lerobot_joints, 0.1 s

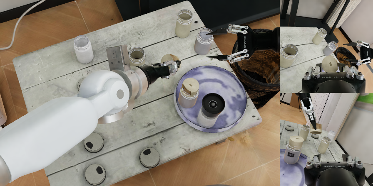R joints -11 23 -50 75 47 30 -37, 570 -253 449, 49 81 -32, 84 -35 41, 62. L joints -25 -58 84 -94 -129 9 -8, 550 -120 466, 37 -72 -58, -50 -68 53, 46. Camera 123 156 1265, 42 -18 -89, -39 -92 0
{"right_j1.pos": -11.3, "right_j2.pos": 23.4, "right_j3.pos": -49.7, "right_j4.pos": 74.7, "right_j5.pos": 46.7, "right_j6.pos": 30.5, "right_j7.pos": -37.4, "right_grip.pos": 61, "left_j1.pos": -24.6, "left_j2.pos": -58.3, "left_j3.pos": 83.5, "left_j4.pos": -94.0, "left_j5.pos": -128.8, "left_j6.pos": 9.1, "left_j7.pos": -8.4, "left_grip.pos": 46}

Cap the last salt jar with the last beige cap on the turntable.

{"right_j1.pos": -9.4, "right_j2.pos": 25.1, "right_j3.pos": -49.6, "right_j4.pos": 70.0, "right_j5.pos": 50.4, "right_j6.pos": 25.2, "right_j7.pos": -42.9, "right_grip.pos": 62, "left_j1.pos": -28.1, "left_j2.pos": -59.5, "left_j3.pos": 83.4, "left_j4.pos": -99.0, "left_j5.pos": -131.7, "left_j6.pos": 8.6, "left_j7.pos": -20.6, "left_grip.pos": 1}
